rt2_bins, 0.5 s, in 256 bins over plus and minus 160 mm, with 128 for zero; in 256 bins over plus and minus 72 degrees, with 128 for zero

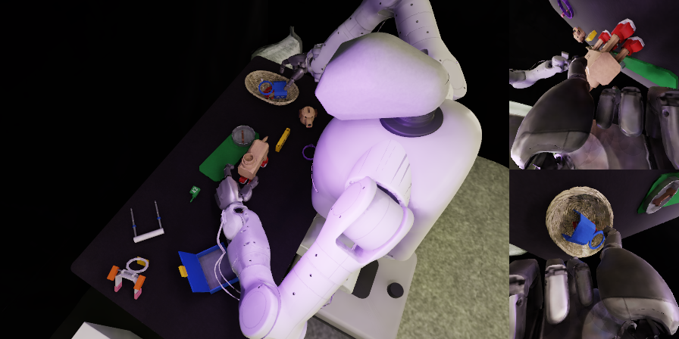R 472 -371 106, 24 19 -95, -61 79 0, 82, tips -61 -47 201, -60 -146 201, -25 -77 96, -5 -81 91, 14 -87 80. L 379 101 91, 8 -86 -51, 100 9 0, 80, tips -53 50 200, -54 144 199, -22 72 103, -2 75 100, 16 82 87. Camera 62 534 1045, 27 -43 -86, -85 -53 0

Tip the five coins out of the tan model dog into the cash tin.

0 128 128 128 128 128 128 25 128 128 128 128 128 128 128 128 128 128 128 128 128 128 128 129 103 113 127 128 128 32 128 128 128 128 128 128 128 128 128 128 128 128 128 128 128
